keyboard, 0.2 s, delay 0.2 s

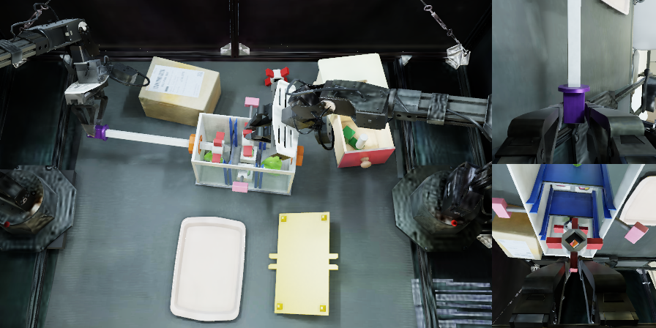R 11 862 415, -60 80 6, -6 3 -100, 9. L -340 957 470, 10 70 -70, -8 -70 -71, 24. Camera 1066, 0 93 37, 100 0 0

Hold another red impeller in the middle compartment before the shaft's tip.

R> f27 s1 x9 L> d1 w2 x24
